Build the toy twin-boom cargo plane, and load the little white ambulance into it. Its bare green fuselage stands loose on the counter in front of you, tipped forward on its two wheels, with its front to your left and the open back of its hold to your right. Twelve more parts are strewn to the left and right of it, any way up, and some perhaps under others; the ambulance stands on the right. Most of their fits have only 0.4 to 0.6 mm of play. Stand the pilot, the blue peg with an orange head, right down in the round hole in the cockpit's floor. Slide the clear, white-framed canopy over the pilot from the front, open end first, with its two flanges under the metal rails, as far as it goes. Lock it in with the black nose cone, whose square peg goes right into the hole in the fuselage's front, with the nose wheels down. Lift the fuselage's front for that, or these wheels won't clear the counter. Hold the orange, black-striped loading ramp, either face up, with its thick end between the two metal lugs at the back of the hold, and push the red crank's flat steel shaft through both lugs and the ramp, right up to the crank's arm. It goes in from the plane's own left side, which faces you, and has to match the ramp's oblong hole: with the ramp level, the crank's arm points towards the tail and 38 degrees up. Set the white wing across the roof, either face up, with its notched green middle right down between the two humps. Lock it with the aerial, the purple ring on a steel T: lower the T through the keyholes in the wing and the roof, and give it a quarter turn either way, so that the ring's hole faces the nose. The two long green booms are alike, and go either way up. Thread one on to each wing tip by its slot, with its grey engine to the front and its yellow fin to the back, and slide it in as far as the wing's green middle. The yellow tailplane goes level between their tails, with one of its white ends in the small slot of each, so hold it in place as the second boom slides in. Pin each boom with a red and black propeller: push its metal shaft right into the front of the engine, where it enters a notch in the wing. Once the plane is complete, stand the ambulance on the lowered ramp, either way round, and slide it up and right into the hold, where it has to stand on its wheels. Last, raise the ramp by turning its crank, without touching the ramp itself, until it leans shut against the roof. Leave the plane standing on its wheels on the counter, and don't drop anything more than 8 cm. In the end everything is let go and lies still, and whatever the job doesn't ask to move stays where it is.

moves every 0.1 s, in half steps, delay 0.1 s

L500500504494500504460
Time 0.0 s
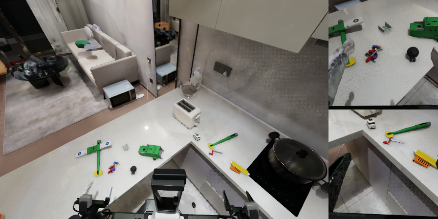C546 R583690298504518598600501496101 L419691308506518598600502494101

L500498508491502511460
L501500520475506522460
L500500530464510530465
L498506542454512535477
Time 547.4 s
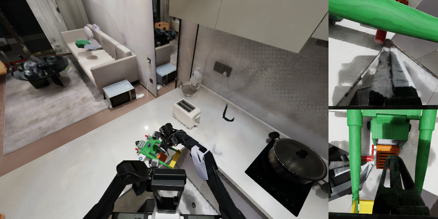C546 R492708368457587524549499587000 L490739350527558577596490474000

L503516524
L497508516500504504500
L493504510502506508500
L494496506505510512500
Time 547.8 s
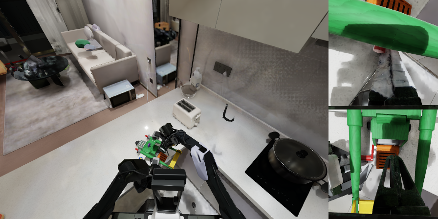C546 R492708368457587524549499587000 L491741354527558577596492472000

L498494502507512516500
L494488504505510514500
L490480505502506508500
L486476509505508512500
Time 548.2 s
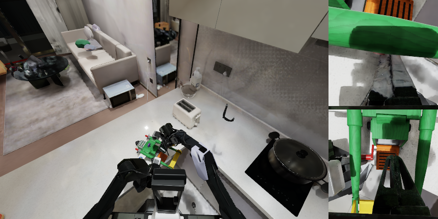C546 R492708368457587524549499587000 L490740354528558577594502465000

L485476511507512518500
L483480513505510512500
L479482513502504506500
L475488514
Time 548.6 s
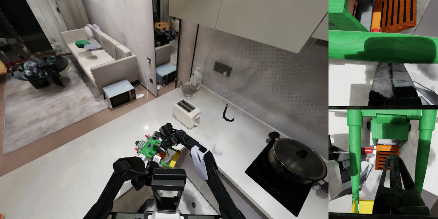C546 R492708368457587524549499587000 L487737356528558576590511459000

L477490513
L475496514502498500500
L475496514504494500500
L481502509508486498500
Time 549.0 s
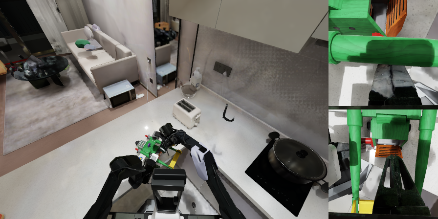C546 R492708368457587524549499587000 L483736359527558577591512459000

L484504507512478495500
L492510500510482497500
L496512496506486500500
L496512496502492502500
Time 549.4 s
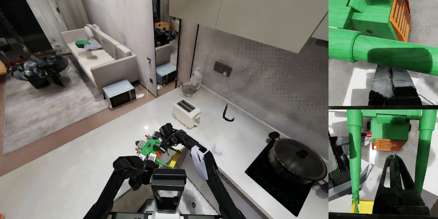C546 R492708368457587524549499587000 L480734361519550585595511472000

L498512496
L498510494
L496510494
L496510494
L496510494
L496510494
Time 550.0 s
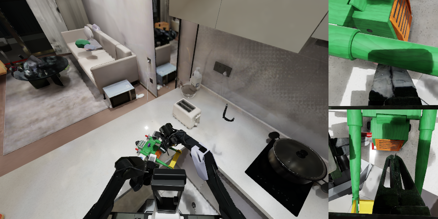C546 R492708368457587524549499587000 L481734361517548586596511475000

L496510496
L498508496
L496504500
L498494504
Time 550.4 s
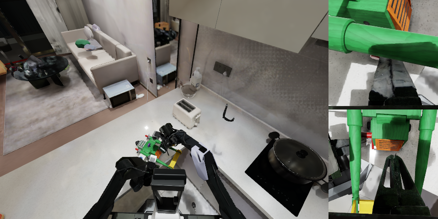C546 R492708368457587524549499587000 L481737360517551585596513473000

L498492504
L498492504
L498494504
L498496504
L498496504
L498496504
L498496504
L498496502
R510498501502502500500 L498498502
R518496503502504500500
R546488497504510500500 L500498496
R568476498508516502500 L501500490
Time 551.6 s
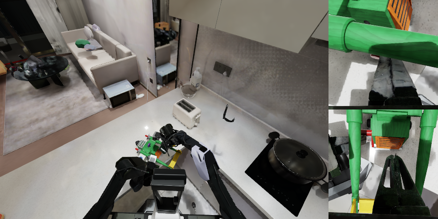C546 R493709367458587525549499587000 L480737360517550585596513474000

R600462494512524499500 L496496472
R616448493516528501500 L495494454
R628442490516528501500 L487482443
R634442490516530501500 L484470437496506500500
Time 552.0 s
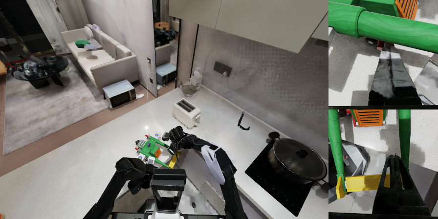C546 R510707366464586536561493579000 L476735356513549586596514478000

R636442490518532501500 L475436447496502498500
R634446488518530501500 L465414456494500498500
R634448488518530501500 L456394471496496496500
R636450490518530501500 L451386477498494494500
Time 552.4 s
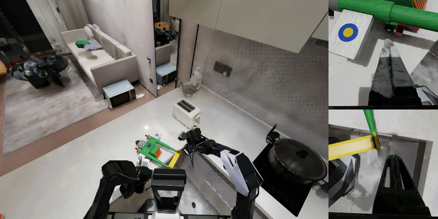C546 R534700364473583549575486565000 L468723348509553585597515481000

R636452488518530499500 L445386483496492494500
R633454486516530499500 L439386490496492494500
R631454486516530499500 L434388496496490494500
R633454486518532499500 L430392500496488492500
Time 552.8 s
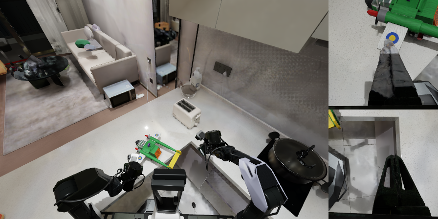C546 R558694362484578561586480548000 L454703345502556583598515488000

R627458486516530499500 L424400508496486494500
R621464487514528499500 L419406515496484496500
R590472491512522499500 L412424529494482496500
R562482492508516500500 L406440540492480496500
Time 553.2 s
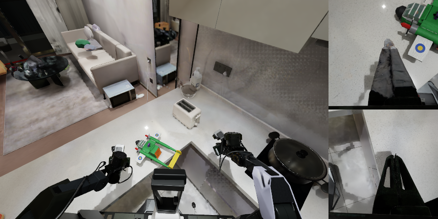C546 R580687360496572569593476530000 L437686347492559580599513500000

R528490494504506500500 L403468556492478496500
R512496497 L404490566490476499500
L414522573488478499500
L428540574488482499500
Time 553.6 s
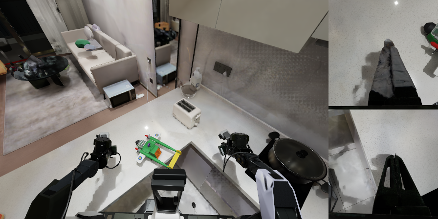C546 R585686359500571571594476525000 L418679358480563575598512515000

L457540557492490498500
L480532537494496498500
L503518518
L511508509498506496500
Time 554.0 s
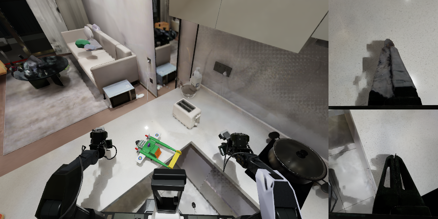C546 R585686359500571571594476525000 L408685367473566570596514524000

L516506505498506496500
L514506505498506496500
L516506505500506498500
L516508503498506498500
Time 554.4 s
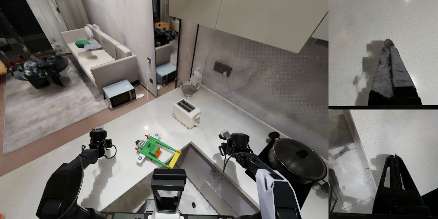C546 R585686359500571571594476525000 L407684368473566570596514524000

L512506501
L508504502
L506504500
L504502500
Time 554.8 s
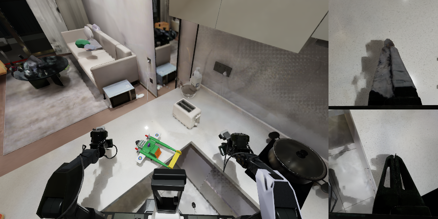C546 R585686359500571571594476525000 L409685368475566570597513522000

hold
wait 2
R500500500500500500540 L500500500500500500540
R500500500500500500540 L500500500500500500540
R500500500500500500540 L500500500500500500540
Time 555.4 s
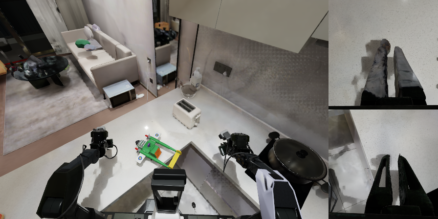C546 R585686359500571571594476525019 L409685368475566570597513522019

R500500500500500500540 L500500500500500500540
R500500500500500500540 L500500500500500500540
R500500500500500500540 L500500500500500500540
R500500500500500500528 L500500500500500500528
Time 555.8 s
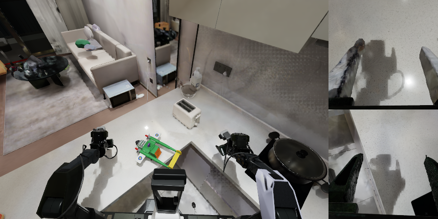C546 R585686359500571571594476525080 L409685368475566570597513522080

R500500500500500500514 L500500500500500500514
R500500500500500500505
hold
hold
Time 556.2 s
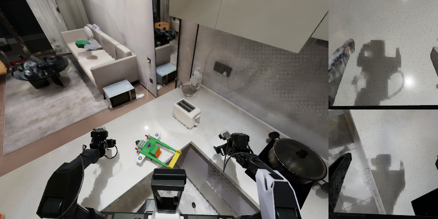C546 R585686359500571571594476525101 L409685368475566570597513522100

hold
hold
hold
hold
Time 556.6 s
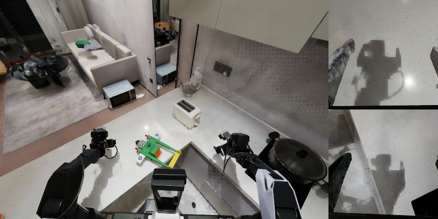C546 R585686359500571571594476525101 L409685368475566570597513522100

hold
hold
hold
hold
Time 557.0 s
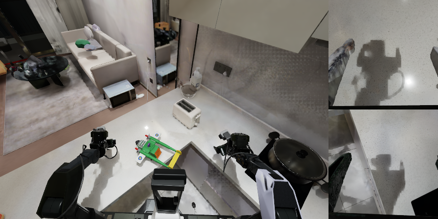C546 R585686359500571571594476525101 L409685368475566570597513522100

hold
hold
hold
hold
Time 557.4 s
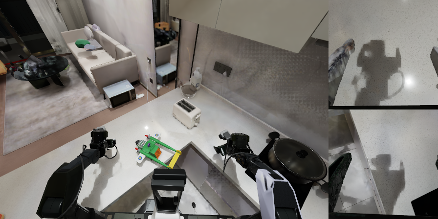C546 R585686359500571571594476525101 L409685368475566570597513522100

done
